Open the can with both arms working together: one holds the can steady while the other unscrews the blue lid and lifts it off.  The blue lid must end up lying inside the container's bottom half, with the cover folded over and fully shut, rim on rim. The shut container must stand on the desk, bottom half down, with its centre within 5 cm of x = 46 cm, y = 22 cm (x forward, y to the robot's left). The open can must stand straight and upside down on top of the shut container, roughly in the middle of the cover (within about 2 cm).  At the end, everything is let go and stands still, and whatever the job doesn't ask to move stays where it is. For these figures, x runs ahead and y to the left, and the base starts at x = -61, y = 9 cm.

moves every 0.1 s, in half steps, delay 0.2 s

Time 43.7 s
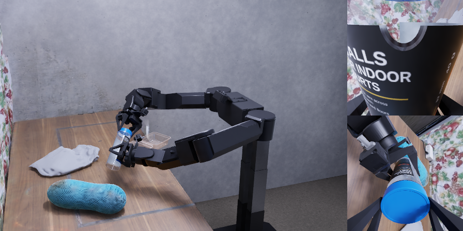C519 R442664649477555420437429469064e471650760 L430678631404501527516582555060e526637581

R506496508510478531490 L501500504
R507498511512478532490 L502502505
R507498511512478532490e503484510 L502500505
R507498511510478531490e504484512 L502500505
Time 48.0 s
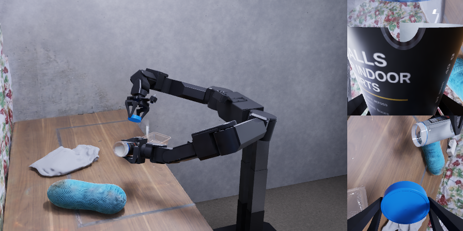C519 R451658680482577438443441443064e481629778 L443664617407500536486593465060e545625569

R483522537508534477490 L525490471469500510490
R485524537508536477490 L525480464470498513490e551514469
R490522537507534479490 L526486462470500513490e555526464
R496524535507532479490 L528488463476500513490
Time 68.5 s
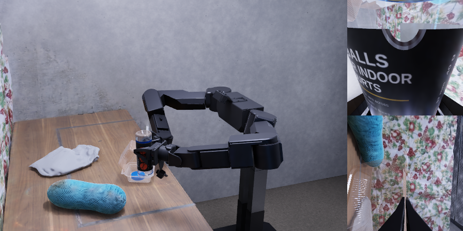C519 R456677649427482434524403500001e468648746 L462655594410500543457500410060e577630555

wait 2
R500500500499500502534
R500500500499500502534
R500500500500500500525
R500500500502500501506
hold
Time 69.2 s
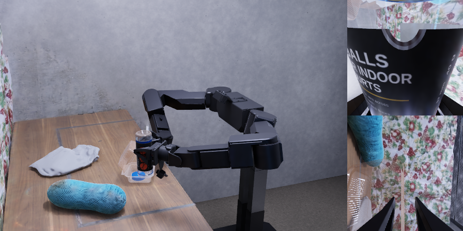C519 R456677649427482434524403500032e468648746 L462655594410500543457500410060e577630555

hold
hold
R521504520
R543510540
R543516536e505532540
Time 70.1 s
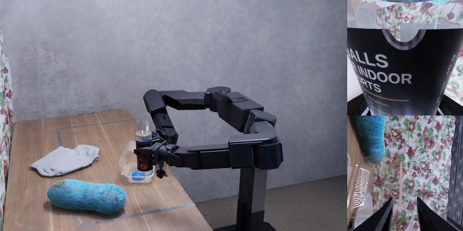C519 R464678657427484433523403498034e469651754 L462655594410500543457500410060e577630555

R529450495514486473492e509442529
R500420487507482479489e517424542
R467438478508480477493
R459466490507494492500
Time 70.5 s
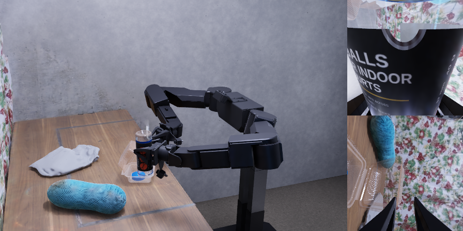C519 R470673658432503427505401491025e471644759 L462655594410500543457500410060e577630555

R433472492503500499493
R428496481508492490493
R401486487509498493500
R422480494505504498500
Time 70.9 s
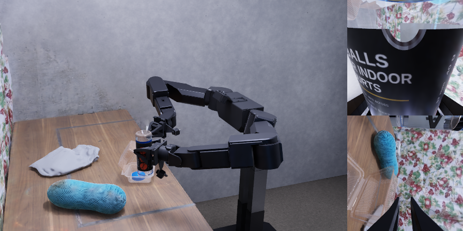C519 R466668654444515419496401485014e474634764 L462655594410500543457500410060e577630555

R425492497508500496500
R427514492515488486500e501494503
R410506498512496489500e501496498
R408512502512496489493
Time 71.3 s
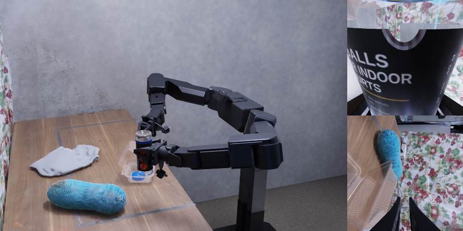C519 R455669651452526416491403476012e475630765 L462655594410500543457500410060e577630555

R420534504520486486493
R432520506513496492500
R472528503515500494500
R518546498522490491500
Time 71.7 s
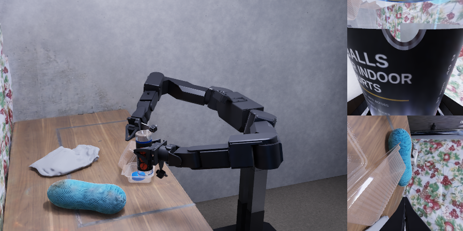C519 R443672652464538415485408465000e475628764 L462655594410500543457500410060e577630555

R538548494524490491500
R544538494522492493500
R555536494522492493500
R564540493524490491500
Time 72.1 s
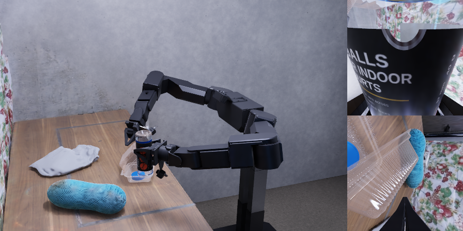C519 R444679652469550419482413454000e475626762 L462655594410500543457500410060e577630555

R562546492522490493500e491504476
R553550495517492495500e491514478
R543548492506492494500
R539554492506492496500
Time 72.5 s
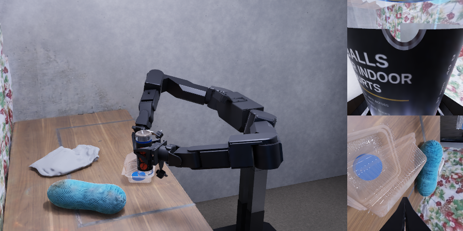C519 R454686653474564427481423439000e475624757 L462655594410500543457500410060e577630555

R531556496505494498500
R528554499504494495500
R521540501504496495500
R515526501
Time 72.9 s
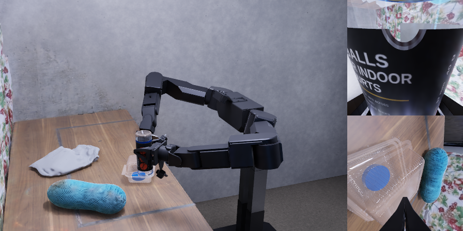C519 R459691652477565427483424438000e473627756 L462655594410500543457500410060e577630555

R513490513 L495504526500502500490
R514464526 L491508552500506500490
R510438531499500497500 L492512578501512498490
R501450522e515484535 L494508572501512498490
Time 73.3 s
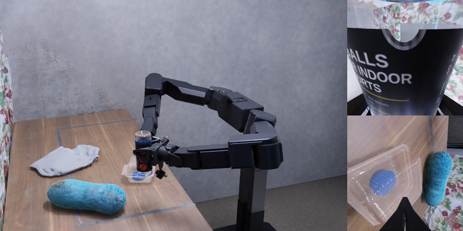C519 R462694653480567428482426436000e473628757 L462655593409499541459500409060e576630555

R495466532494502494500e514504550 L495504570500512500490
R496474549491504484500 L490506571500510500490
R483474566488510481500 L491508588500514500490
R490484541493506489500 L495506568500512500490
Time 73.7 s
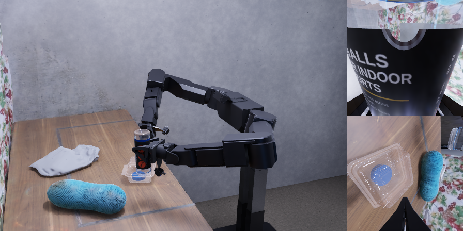C519 R462684659482565427479424438000e477624765 L460657603410500544456500410060e571630557

R489484538493504489500 L496504566501510498490
R492480548489504483500 L491506569502508501490
R474476569486512480500 L494508591502514501490
R471476572486512480500 L495512594501514498490
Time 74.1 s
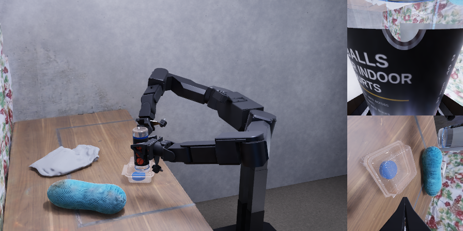C519 R460681670487563423468424443000e482626778 L458658613412500548452499412060e565630558

R468474567486512480500 L492508588501514498490
R462472567485514482500 L492506588503514499490
R459472570487514483500e537522553 L494510585503510499490
R461474569488514481500e534522548 L496512585503510499490
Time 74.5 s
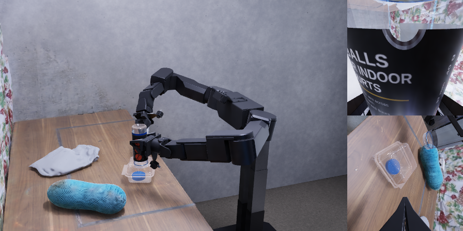C519 R458677683492557418454425452000e489628790 L456660627415500553447499415060e556630562

R463478559485514482500 L499512582503510499490
R472500545493510485500 L500508561501508498490
R479506522498506493500 L502508554501508498490
R485506507 L501506547
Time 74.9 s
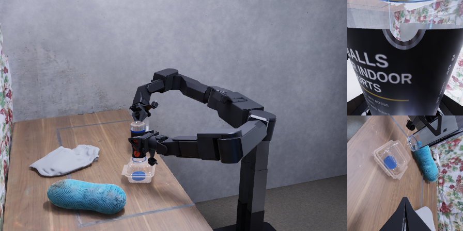C519 R454671694494550414444427461000e495631799 L453662638416500555445499416060e548630566

R490506503 L502508549
R490506503 L503508546503506499490
R490506503 L503506539
R490506503 L505504535
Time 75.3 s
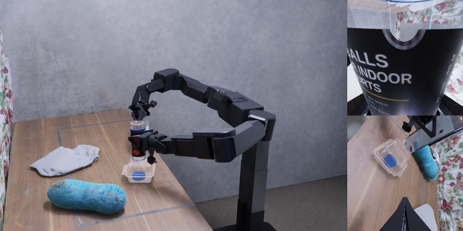C519 R453671697493550413442428463000e497631800 L452663645417500556444499417060e543631569

R493506502 L505504535
R496504501 L505502535
L505504535
L506504532
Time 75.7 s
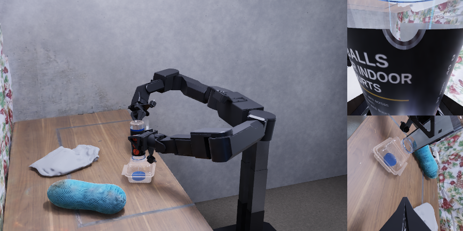C519 R452672697493550414441428464000e497631800 L452664648417500556444499417060e540631570

L506502525
L506500519
L504500518
L504500518
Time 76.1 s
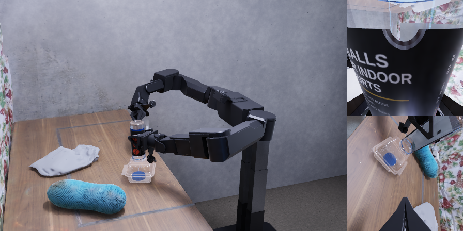C519 R451672697492550414441428464000e497631800 L452665650418500557443499418060e539632571

L506500515
L504500508
hold
hold
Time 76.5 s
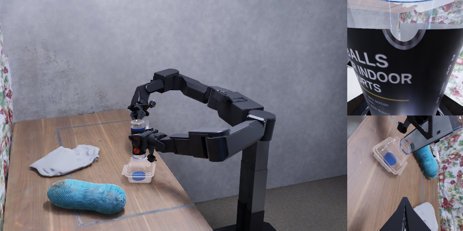C519 R451672697492550414441428464000e497631800 L452665652418500558442500418060e538632572

hold
L499508502
L501514503
L501520503
L502520501
L500514500
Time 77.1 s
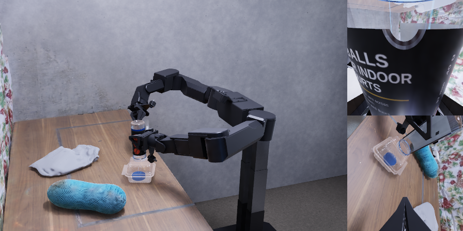C519 R451672697492550414441428464000e497631800 L452666653418500558442501418060e537633572

L500516500
L500516500
L499518497
L499512497
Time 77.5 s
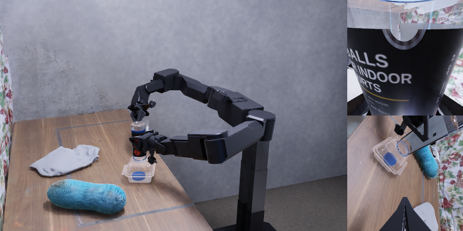C519 R451672697492550414441428464000e497631800 L453668653419499558442502419060e537634572

L499512497
L499512497
L499512496
L499512497
L499512497
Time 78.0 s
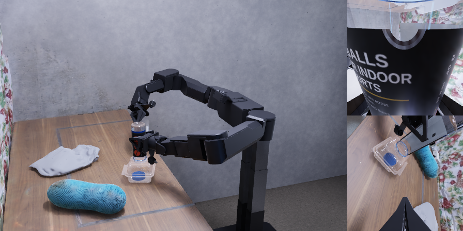C519 R451672697492550414441428464000e497631800 L453668653419499558442501419060e536634572

L501510498
L499510497
L499510497
L499508497
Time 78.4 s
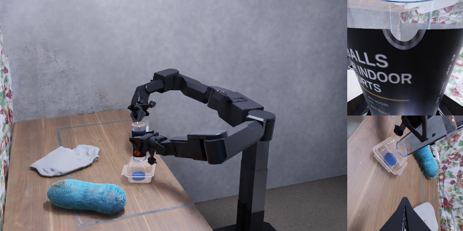C519 R451672697492550414441428464000e497631800 L453668654419499558442501419060e536634572

L499508497
L499508497
L499508497
L499508497
L499508497
L499508497
L499508497499500497540
L499508497499500497540
L499504497500498500536
L497478501502500505516
L499480504
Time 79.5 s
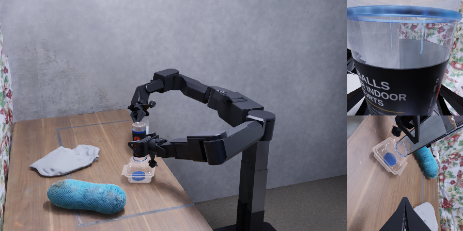C519 R451672697492550414441428464000e497631800 L453672653419502558442501419084e536635572

L499484502
L498484499
L498488499
L523490483
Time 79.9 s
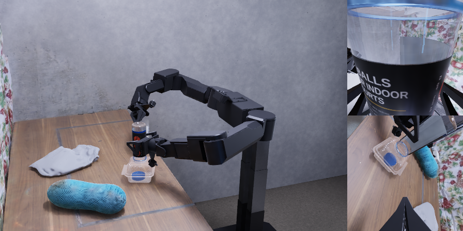C519 R451672697492550414441428464000e497631800 L453671653419501558442501419099e536635572

L548490464
L550488460
L553490457
L557490464
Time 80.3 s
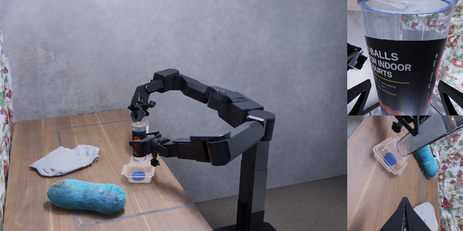C519 R451672698492550414440428464000e497631801 L456670652419500559441501419099e539635570

L555490464
L545490469
L539490478
L534490480
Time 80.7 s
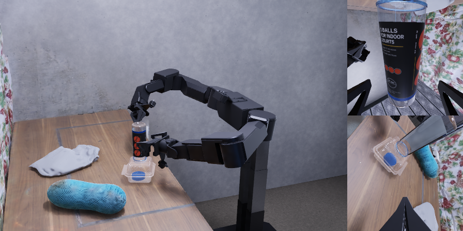C519 R451672697492550414441428464000e497631800 L466668643418500558442501419099e550633564

L528490480
L524494485
L522494486
L520496486e528508486
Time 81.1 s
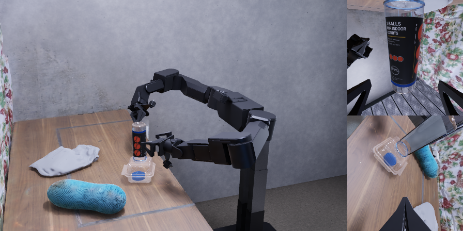C519 R451672697492550414441428464000e497631800 L470666640419500558442501419099e556633561

L520494486e530508487
L520492486
L518502491
L514502496
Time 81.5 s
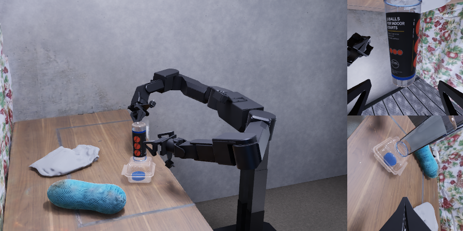C519 R451672697492550414441428464000e497631800 L473665638419500558442500419099e560633559

L510502497
L510502497
L510502495
L510502495
L505502498
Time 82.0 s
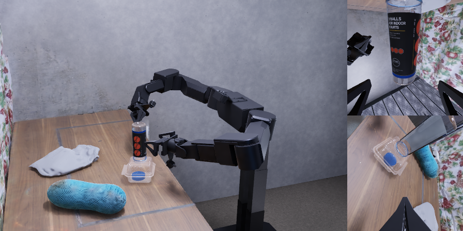C519 R451672697492550414441428464000e497631800 L474665638419500558442500419099e562633559

hold
hold
hold
hold
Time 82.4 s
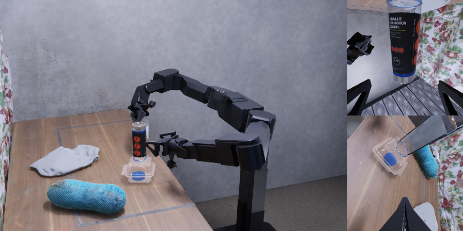C519 R451672697492550414441428464000e497631800 L475665637419500558442500419099e563633558

hold
hold
hold
hold
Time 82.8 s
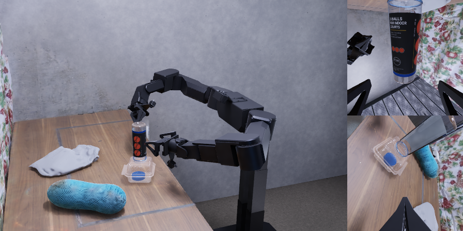C519 R451672697492550414441428464000e497631800 L475665637419500558442500419099e563633558

hold
hold
hold
hold
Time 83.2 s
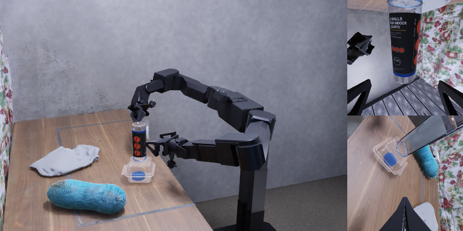C519 R451672697492550414441428464000e497631800 L475665637419500558442500419099e563633558

hold
hold
hold
hold
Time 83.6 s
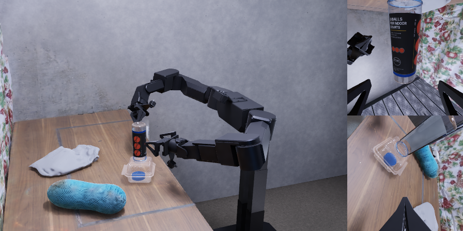C519 R451672697492550414441428464000e497631800 L475665637419500558442501419099e563633558

done
